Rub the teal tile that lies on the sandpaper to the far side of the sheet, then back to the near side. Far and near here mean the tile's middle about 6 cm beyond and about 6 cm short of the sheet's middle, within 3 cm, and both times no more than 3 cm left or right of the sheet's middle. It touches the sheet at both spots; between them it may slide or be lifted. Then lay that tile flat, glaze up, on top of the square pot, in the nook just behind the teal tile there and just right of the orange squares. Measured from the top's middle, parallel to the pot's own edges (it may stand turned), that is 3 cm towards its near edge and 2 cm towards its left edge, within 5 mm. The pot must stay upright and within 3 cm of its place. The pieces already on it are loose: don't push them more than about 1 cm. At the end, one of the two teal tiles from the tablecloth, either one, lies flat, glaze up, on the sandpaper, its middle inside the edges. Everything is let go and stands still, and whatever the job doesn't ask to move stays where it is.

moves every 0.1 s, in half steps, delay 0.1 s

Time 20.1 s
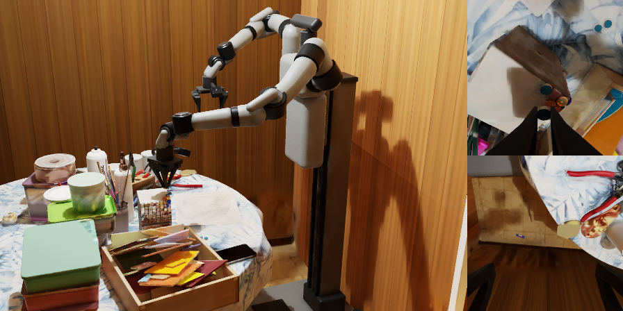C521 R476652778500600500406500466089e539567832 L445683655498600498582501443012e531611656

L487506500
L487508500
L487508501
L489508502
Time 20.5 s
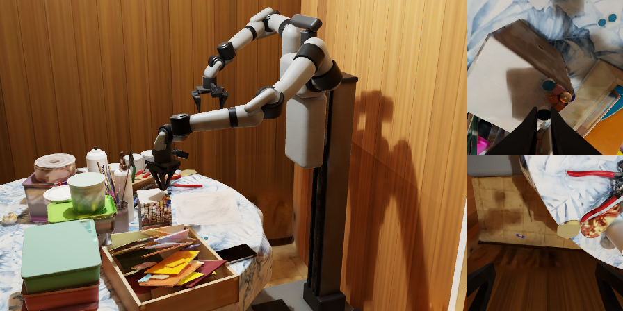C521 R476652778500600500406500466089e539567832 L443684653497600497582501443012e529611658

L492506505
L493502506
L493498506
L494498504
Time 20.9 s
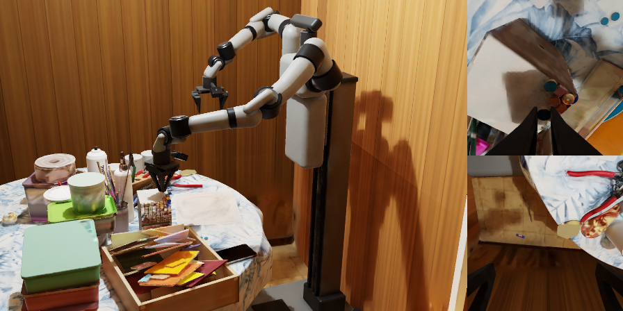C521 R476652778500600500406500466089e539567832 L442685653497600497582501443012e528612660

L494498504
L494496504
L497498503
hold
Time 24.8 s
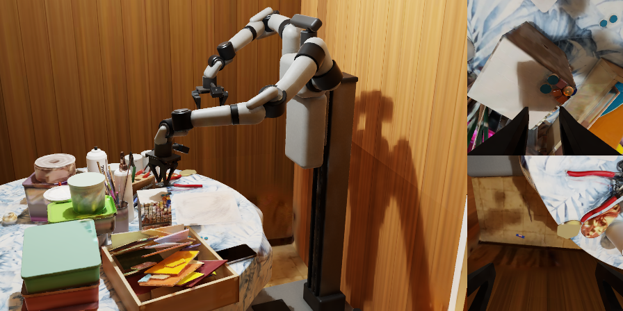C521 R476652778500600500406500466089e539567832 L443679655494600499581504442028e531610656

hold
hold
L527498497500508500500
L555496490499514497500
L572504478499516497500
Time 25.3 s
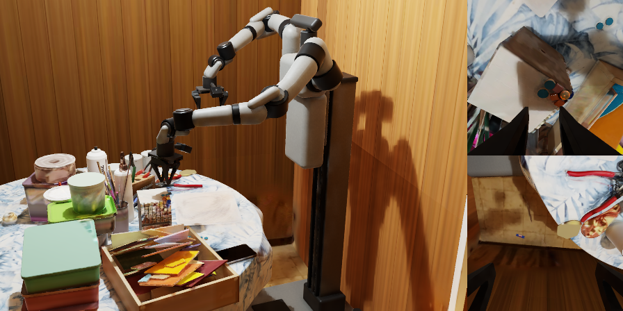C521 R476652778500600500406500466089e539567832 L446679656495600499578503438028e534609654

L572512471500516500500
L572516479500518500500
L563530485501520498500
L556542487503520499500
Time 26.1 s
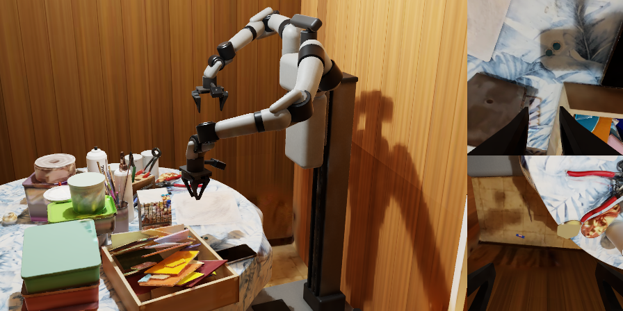C521 R476652778500600500406500466089e539567832 L471692650499600498559500419028e549610643

L512568502504518501500
L506570502502518501500
L500568504502518501500
L500542511504512500500
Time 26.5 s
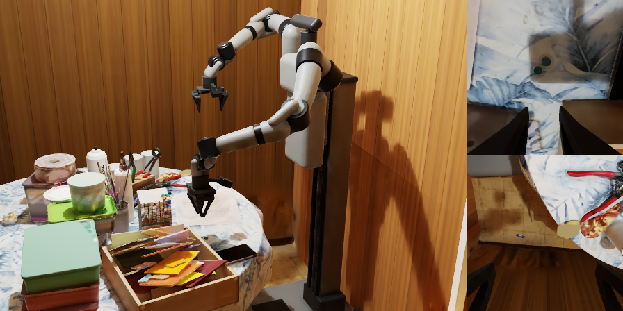C521 R476652778500600500406500466089e539567832 L474706648499600498547499412028e548618645

L497532509504508500500
L492532504501508503500
L493532502501506503500
L502534507504506500500
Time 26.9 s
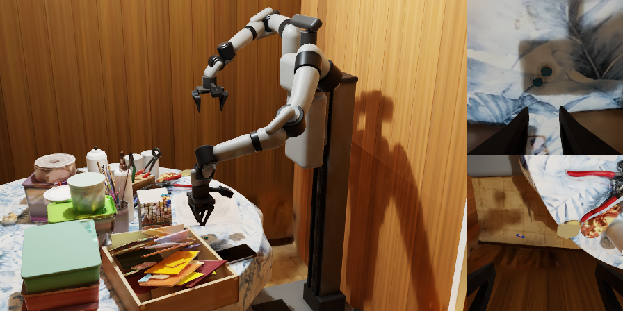C521 R476652778500600500406500466089e539567832 L474714649499600498541499409028e545623648

L499522504
L492514504
L492512504
L497514503
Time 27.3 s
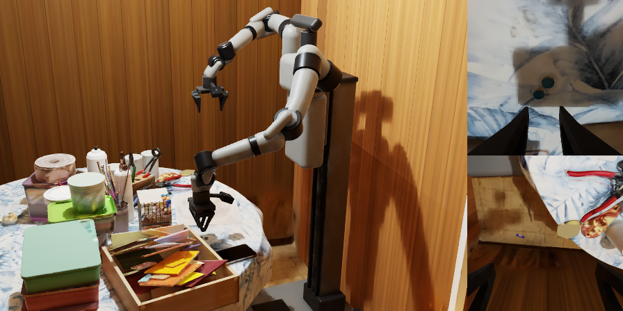C521 R476652778500600500406500466089e539567832 L475719649500600499539499408028e544627650

L497514503
L495514502
L495512502
L496506505
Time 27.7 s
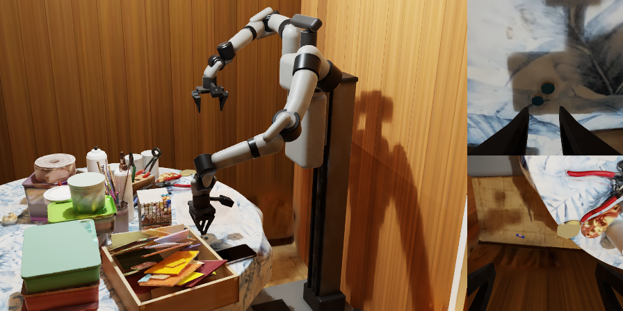C521 R476652778500600500406500466089e539567832 L475722649500600499539499408028e543628651

L497502503
L496498500
L496498500
L496498500
L496498500
L496498500
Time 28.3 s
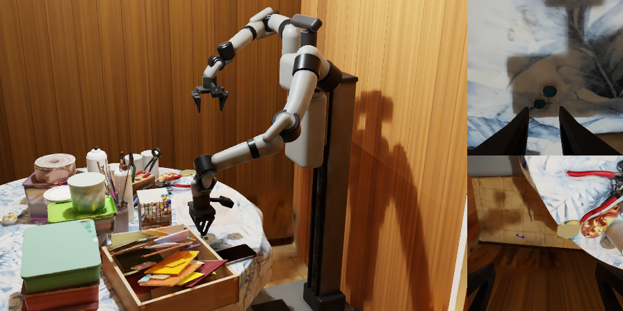C521 R476652778500600500406500466089e539567832 L475722649500600500539500408028e543629652

hold
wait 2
L498490499
L497478501
L495488502
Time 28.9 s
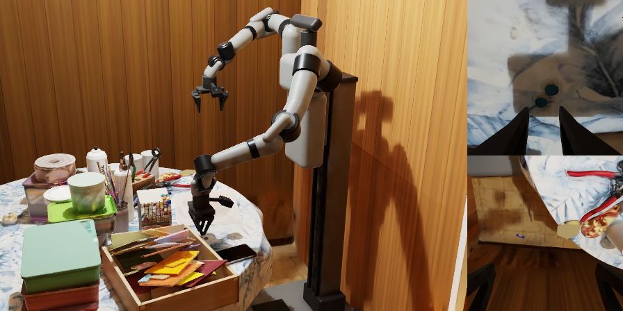C521 R476652778500600500406500466089e539567832 L474722650499600501539501408028e542629652

L491500495
L495512496
L493508506
L495510507
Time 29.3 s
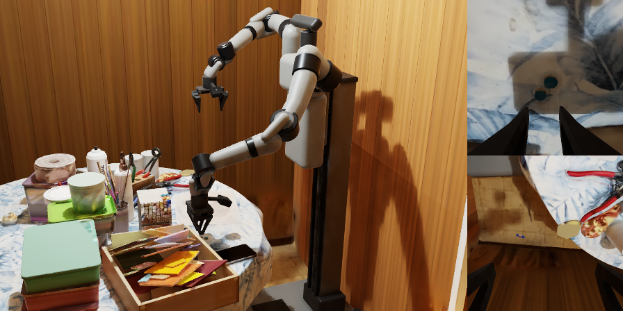C521 R476652778500600500406500466089e539567832 L473721649499600500539500408028e541628653

L499514502
L502514501
L500508504
hold
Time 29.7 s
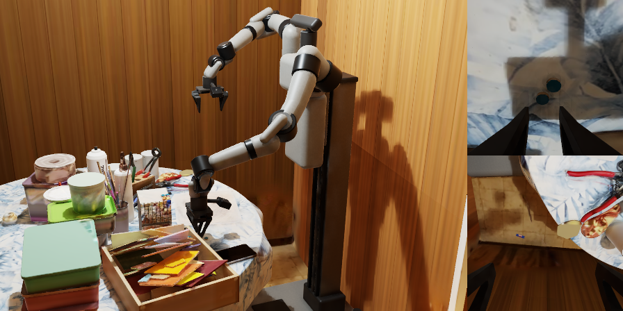C521 R476652778500600500406500466089e539567832 L472723649499600500539500408028e540629654

hold
hold
hold
L500506500
L500512500
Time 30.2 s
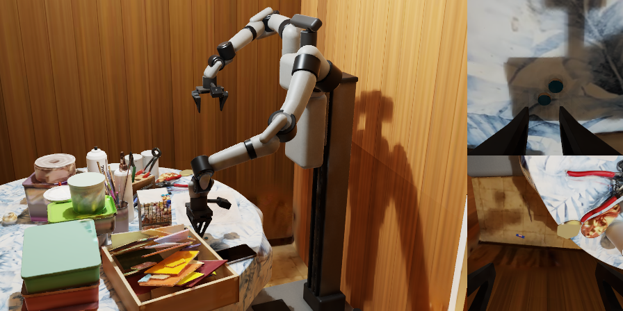C521 R476652778500600500406500466089e539567832 L472723650499600500539500408028e540630655

L502516501
L503518503
L501516503
L499508502
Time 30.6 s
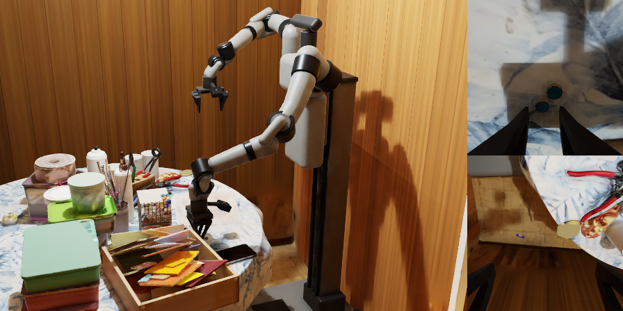C521 R476652778500600500406500466089e539567832 L473726649500600500539500408028e539631656

hold
hold
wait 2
L496500500
L497500501500500500479
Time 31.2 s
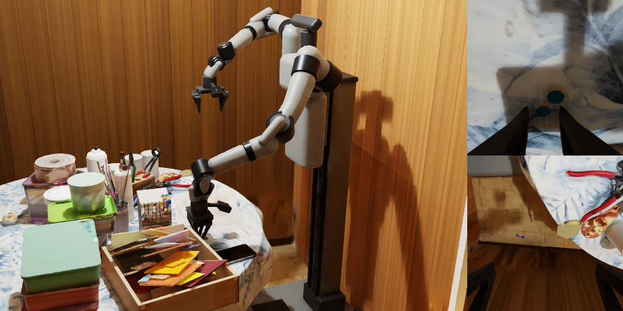C521 R476652778500600500406500466089e539567832 L473727650500600500539500408028e538631656

L498500499498500499479
L500500500498500499491
hold
hold
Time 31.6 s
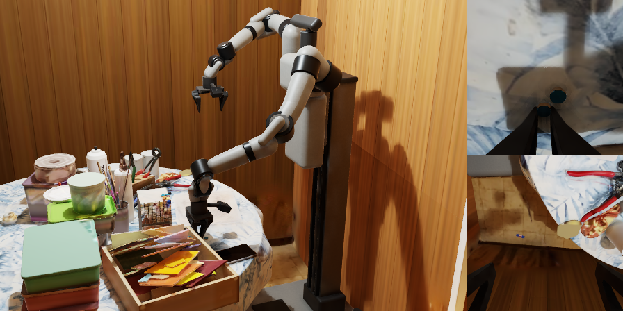C521 R476652778500600500406500466089e539567832 L472727650500600500539501408011e538631657

hold
L501486498500500500504
L500470500
L501456513
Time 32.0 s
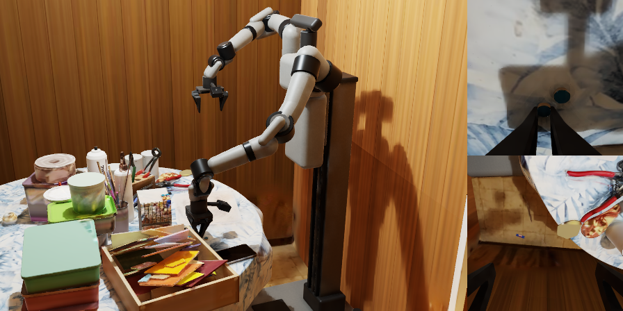C521 R476652778500600500406500466089e539567832 L472726651500600501539501408011e539631656

L504446523
L507462545
L510480555
L511492551
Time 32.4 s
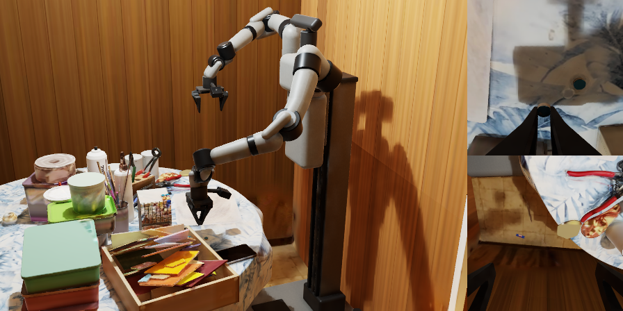C521 R476652778500600500406500466089e539567832 L472717659499600501539501408011e544627651

L512500555
L512504560
L513506562
L515514563
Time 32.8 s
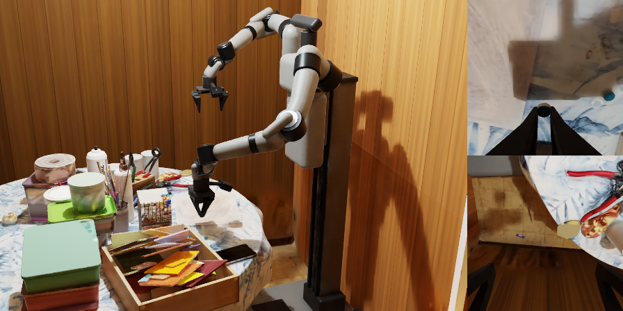C521 R476652778500600500406500466089e539567832 L473716671499600500539501408011e546627650

L511518557
L513518558
L509512540
L503514531
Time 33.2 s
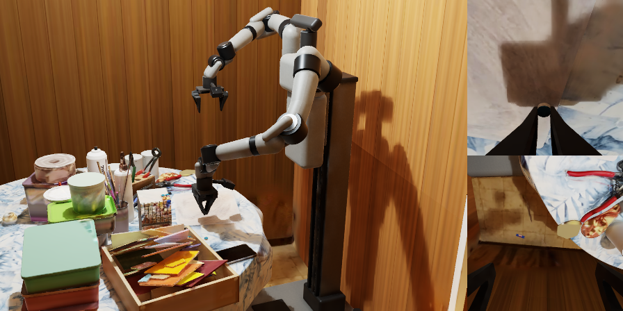C521 R476652778500600500406500466089e539567832 L476719681499600500539500408011e547630651

L504518523
L506522525
L508522518
L504518512
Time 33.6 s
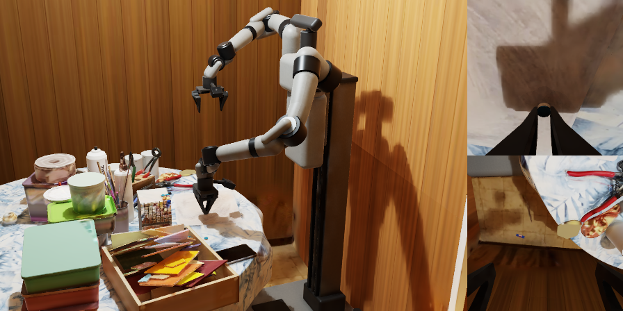C521 R476652778500600500406500466089e539567832 L476721685499600501539501408011e546632652

L504512508
L504512506
L505516504
L505520504
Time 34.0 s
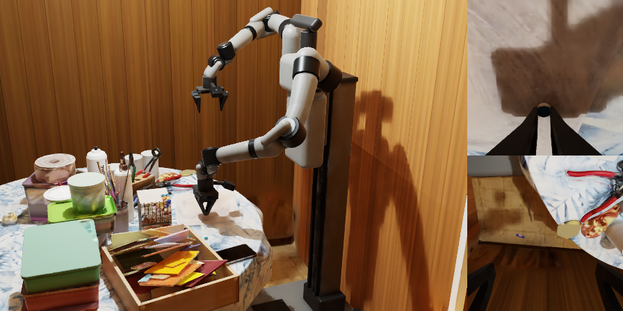C521 R476652778500600500406500466089e539567832 L476723687499600500539501408011e546634653

L504520506
L502512507
L500504506
hold
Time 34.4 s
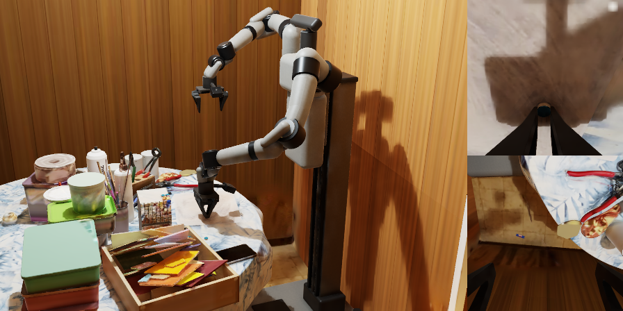C521 R476652778500600500406500466089e539567832 L476726687500600500539500408011e545635654

hold
hold
hold
hold
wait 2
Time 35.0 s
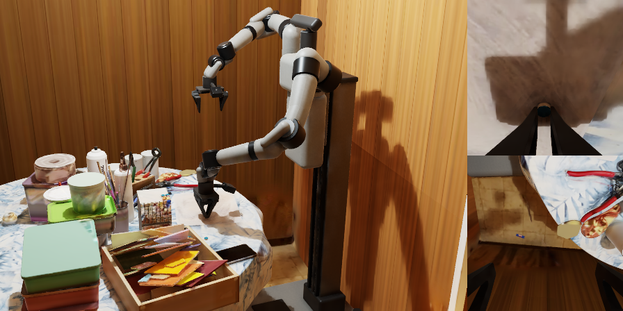C521 R476652778500600500406500466089e539567832 L476726687499600500539500408011e545635654

L502502501500500500514
L502502501500500500514
L502502501500500500509
hold
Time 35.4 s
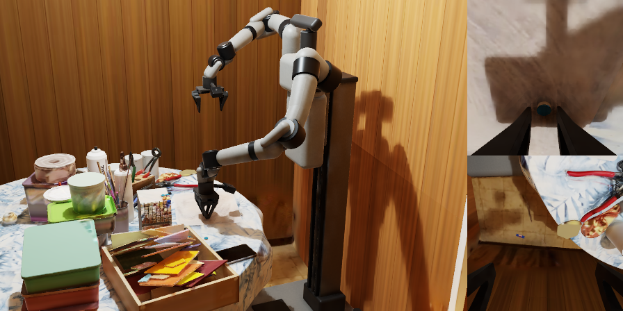C521 R476652778500600500406500466089e539567832 L476726687499600500539500408023e545635654

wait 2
L500486500
L500472500
L503450497500500500520
L506434485497500501520
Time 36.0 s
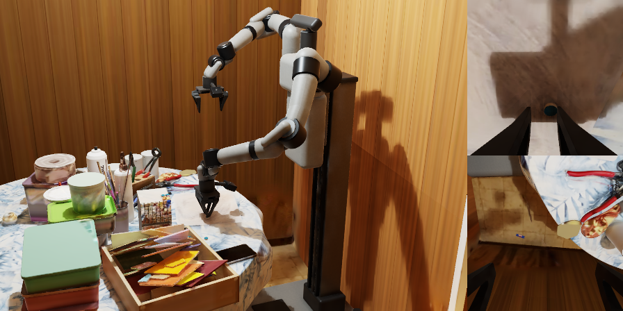C521 R476652778500600500406500466089e539567832 L477723689500600502539502408028e547633653

L519420471496500500535
L535414464496500499526
L547416453496500499536
L551418448496498500524
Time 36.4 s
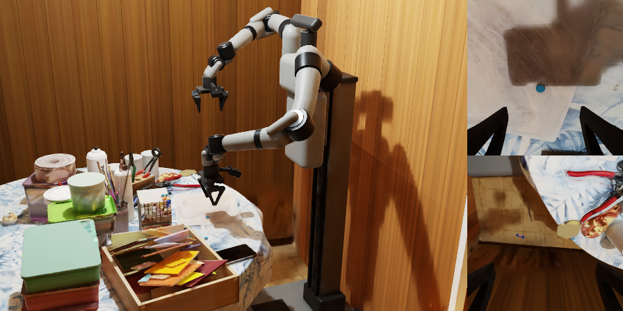C521 R476652778500600500406500466089e539567832 L482708686499600502538503408072e552624646

L552430451496498500512
L551440455
L530466471
L509486486
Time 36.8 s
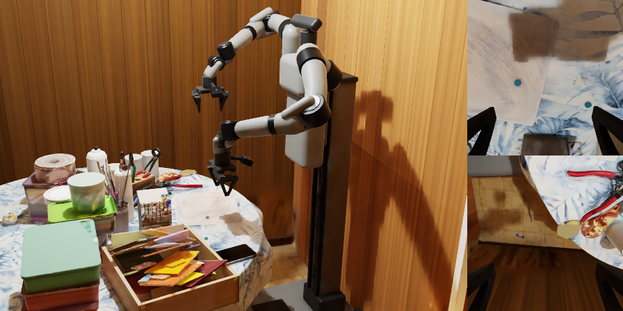C521 R476652778500600500406500466089e539567832 L492695678499600500538501408089e562612639

L500496500
hold
hold
hold
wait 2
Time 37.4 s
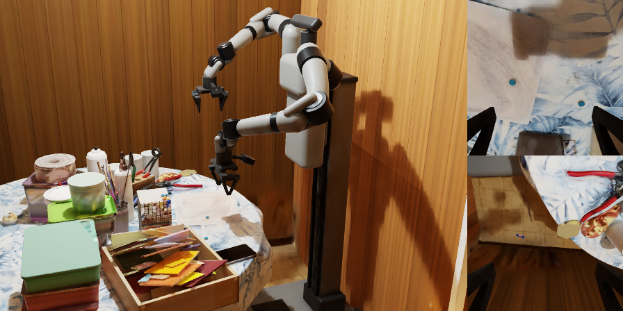C521 R476652778500600500406500466089e539567832 L493694677499600500539500408089e563610638

hold
hold
hold
hold
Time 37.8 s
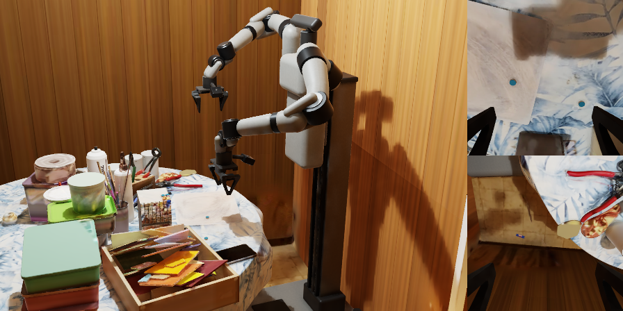C521 R476652778500600500406500466089e539567832 L493694677499600500539500408089e563610638

hold
hold
hold
hold
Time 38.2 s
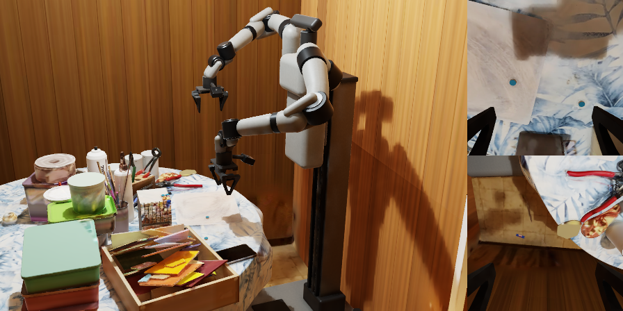C521 R476652778500600500406500466089e539567832 L493694677499600500539500408089e563610638

done
